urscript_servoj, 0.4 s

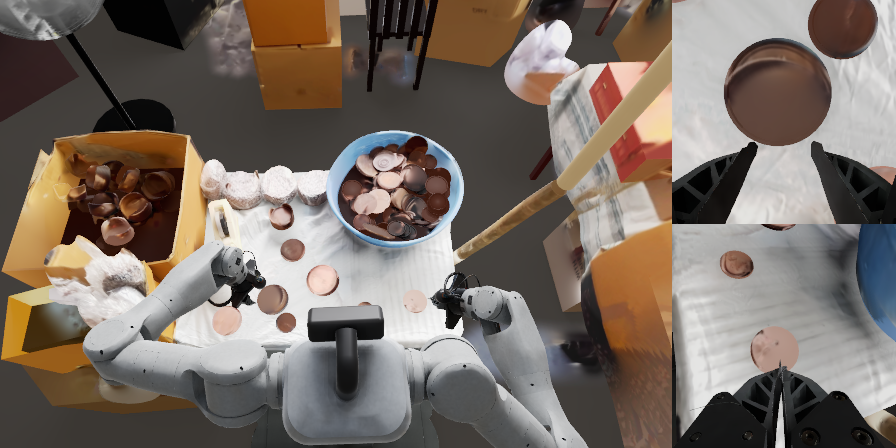R joints -140 -45 123 -131 -9 14 65, 256 -262 100, 34 41 -85, 93 -27 25, 0. L joints 49 -19 -20 -105 4 13 -65, 309 264 26, -5 -18 -98, -96 27 0, 52. Camera -97 7 1264, 46 0 -89, -3 -100 -2
servoj([-2.4488, -0.7930, 2.1472, -2.2862, -0.1572, 0.2529, 1.1360]) # right
rq_move(255) # right
servoj([0.8496, -0.3232, -0.3512, -1.8351, 0.0644, 0.2320, -1.1315]) # left
rq_move(93) # left

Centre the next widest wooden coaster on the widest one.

servoj([-2.3805, -0.6833, 2.0104, -2.3094, -0.2105, 0.3053, 1.1211]) # right
servoj([0.8544, -0.3168, -0.3532, -1.8335, 0.0574, 0.2325, -1.1217]) # left
rq_move(97) # left
